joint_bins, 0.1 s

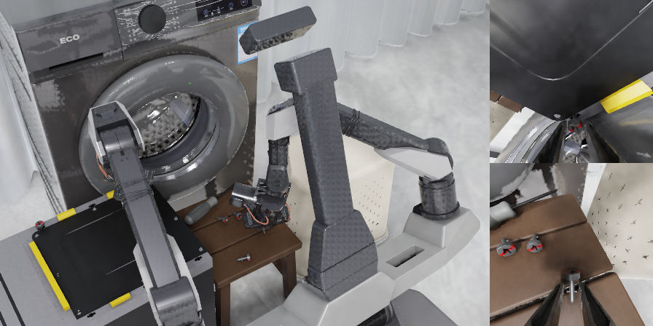R joints 50 145 -67 -14 -38 63, 267 -61 268, 35 -14 -93, -37 -93 0, 14. L joints -12 123 -77 -6 -14 -149, 482 188 408, 40 -38 -83, 69 72 0, 16. Camera -581 575 1467, 61 -42 -67, -56 -83 0

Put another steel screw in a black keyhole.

128 128 128 129 128 128 34 128 128 128 128 128 128 0
